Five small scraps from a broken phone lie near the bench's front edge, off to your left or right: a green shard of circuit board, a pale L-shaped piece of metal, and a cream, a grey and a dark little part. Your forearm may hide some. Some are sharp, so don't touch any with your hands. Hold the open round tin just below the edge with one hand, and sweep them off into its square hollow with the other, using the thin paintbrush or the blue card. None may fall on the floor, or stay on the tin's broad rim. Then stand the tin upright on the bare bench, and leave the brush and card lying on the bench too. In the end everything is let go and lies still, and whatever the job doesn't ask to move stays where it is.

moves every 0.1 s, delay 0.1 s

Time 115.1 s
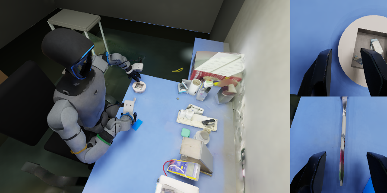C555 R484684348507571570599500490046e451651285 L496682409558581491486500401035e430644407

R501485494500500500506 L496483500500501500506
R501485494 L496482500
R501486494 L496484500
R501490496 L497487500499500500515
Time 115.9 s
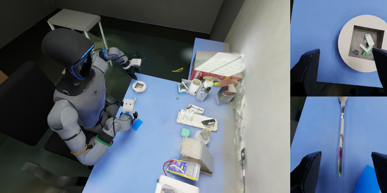C555 R484678346507571570600500490052e452649283 L493674409557582490484499401055e428639409

R501496498 L499494501
R501497499 L498495500
R501497499 L498495499
R502497499 L498495499e495488504
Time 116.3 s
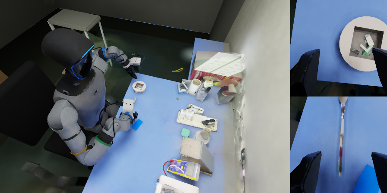C555 R484677346507571570600500490052e452649283 L492672410558581491485500401055e427638410

R502497498 L497495500e494486504
R501497498 L499494499
R500498499 L501494500
R500498500 L499494501
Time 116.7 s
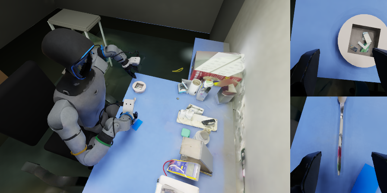C555 R485677345507571570599500490052e452649282 L491671410557581490484499401055e426635411

R501498499 L498495501
R501498499 L498495501
L499496500e496491502
L499498500e497491502
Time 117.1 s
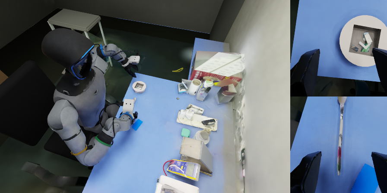C555 R485676345507571570599500490052e452649282 L490670410557582491484499401055e425634411

L501498499
hold
hold
hold
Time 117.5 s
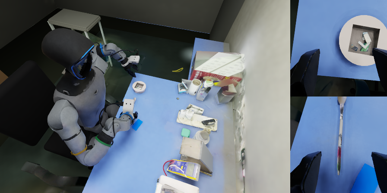C555 R485676345507571570599500490052e452649282 L491669410557581490484499401055e425632411

hold
hold
hold
hold
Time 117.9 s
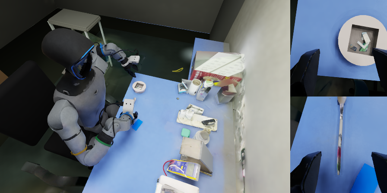C555 R485676345507571570599500490052e452649282 L491669410557581490484499401055e425632411

hold
hold
hold
hold
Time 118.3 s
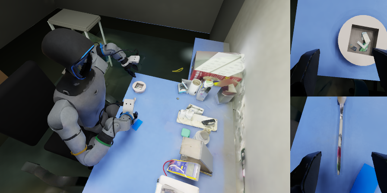C555 R485676345507571570599500490052e452649282 L491669410557581490484499401055e425632411

hold
hold
hold
hold
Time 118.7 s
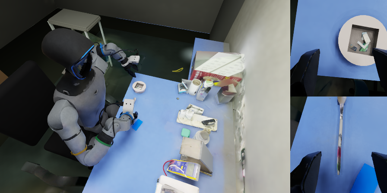C555 R485676345507571570599500490052e452649282 L491669410557581490484499401055e425632411

done
